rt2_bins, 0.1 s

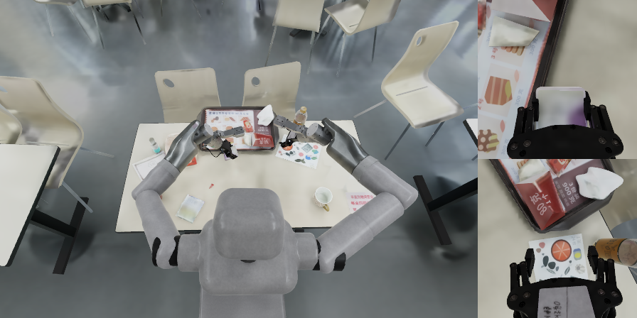R 548 -183 178, 48 35 -81, 84 -43 32, 69. L 525 62 67, 18 -50 -85, -94 -34 0, 52. Camera -111 24 1198, 46 1 -89, 2 -100 1

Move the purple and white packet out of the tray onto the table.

0 128 128 128 128 128 128 2 125 125 126 128 129 127 215
